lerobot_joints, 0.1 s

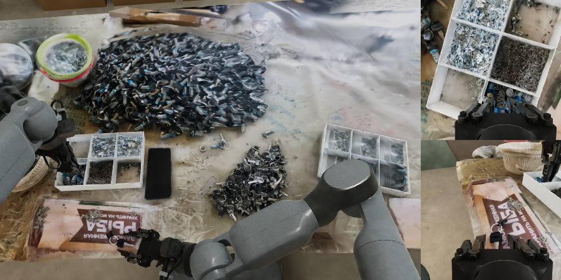R joints 2 76 -81 110 75 -12 38, 294 289 30, 30 79 -53, 93 -36 0, 42. L joints 138 37 -83 -71 -24 24 65, 523 430 43, 0 0 -100, -97 -25 0, 24. Camera 127 61 931, 46 -5 -89, -11 -99 0
{"right_j1.pos": 1.8, "right_j2.pos": 76.2, "right_j3.pos": -80.9, "right_j4.pos": 110.5, "right_j5.pos": 75.4, "right_j6.pos": -11.7, "right_j7.pos": 38.2, "right_grip.pos": 47, "left_j1.pos": 137.5, "left_j2.pos": 36.9, "left_j3.pos": -82.8, "left_j4.pos": -70.7, "left_j5.pos": -24.4, "left_j6.pos": 23.8, "left_j7.pos": 65.2, "left_grip.pos": 27}

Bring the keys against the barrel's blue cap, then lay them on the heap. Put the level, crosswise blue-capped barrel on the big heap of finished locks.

{"right_j1.pos": 0.8, "right_j2.pos": 76.3, "right_j3.pos": -80.5, "right_j4.pos": 109.8, "right_j5.pos": 74.4, "right_j6.pos": -12.1, "right_j7.pos": 37.6, "right_grip.pos": 47, "left_j1.pos": 138.1, "left_j2.pos": 37.0, "left_j3.pos": -82.8, "left_j4.pos": -70.6, "left_j5.pos": -24.6, "left_j6.pos": 23.6, "left_j7.pos": 64.6, "left_grip.pos": 25}
